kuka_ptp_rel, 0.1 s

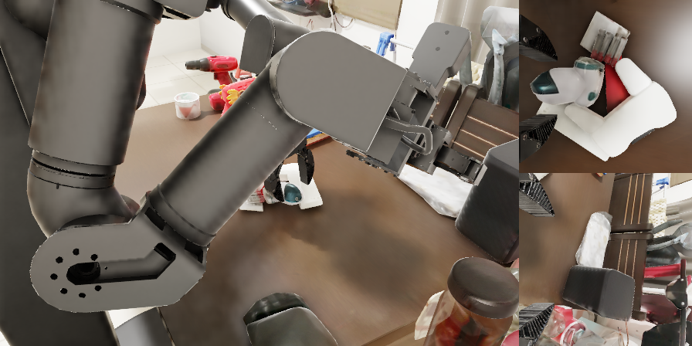R joints 22 -12 -30 -153 1 72 45, 374 -329 273, 78 23 -58, 26 -96 -3, 105. L joints -71 7 -103 -91 -95 -68 -28, 320 -48 57, 16 -8 -98, 98 15 14, 72. Camera -109 -639 598, 41 71 -56, 86 -50 -1

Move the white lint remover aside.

L: PTP_REL {A1 0.14, A2 -0.12, A3 -0.35, A4 0.40, A5 -0.62, A6 0.37, A7 0.60}
